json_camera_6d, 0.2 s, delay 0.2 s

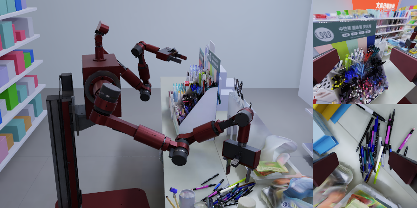R 360 319 1529, -7 96 27, -72 -23 65, 92. L 161 -280 2160, 89 36 -29, -41 31 -86, 92. Base. Camera 958, 0 -94 -34
{"right": {"position": [0.360, 0.319, 1.529], "rotation": [-0.689, 0.149, -0.710, -0.722, -0.234, 0.651], "gripper": 0.092}, "left": {"position": [0.161, -0.280, 2.160], "rotation": [0.216, -0.879, -0.426, -0.409, 0.315, -0.857], "gripper": 0.092}, "base": [0.000, 0.000, 0.000]}

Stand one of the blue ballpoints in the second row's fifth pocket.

{"right": {"position": [0.365, 0.403, 1.546], "rotation": [-0.670, 0.242, -0.702, -0.742, -0.235, 0.628], "gripper": 0.092}, "left": {"position": [0.162, -0.280, 2.160], "rotation": [0.216, -0.879, -0.425, -0.409, 0.314, -0.857], "gripper": 0.092}, "base": [0.000, 0.000, 0.000]}
